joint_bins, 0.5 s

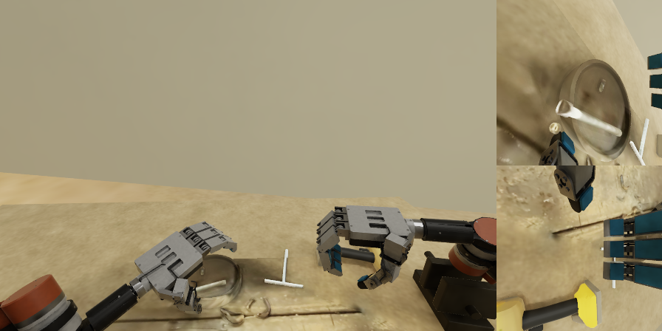R joints 158 -72 46 56 -60 56 -69, 536 -235 119, 0 0 -100, -75 -66 0, 30, tips -99 -65 136, -97 -108 134, -71 -124 130, -45 -139 126. L joints -132 -66 -35 103 21 -18 128, 588 120 39, 35 -3 -94, 92 -19 35, 141, tips -104 34 147, -155 202 129, -124 217 129, -92 230 129. Torso joints 515. Base. Camera 113 0 547, 94 0 -35, 0 -100 0

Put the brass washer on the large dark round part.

128 128 128 128 128 128 128 56 128 128 128 128 128 128 128 128 128 128 128 128 128 130 128 128 127 129 127 250 128 128 128 128 128 128 128 128 128 128 128 128 128 128 128 128
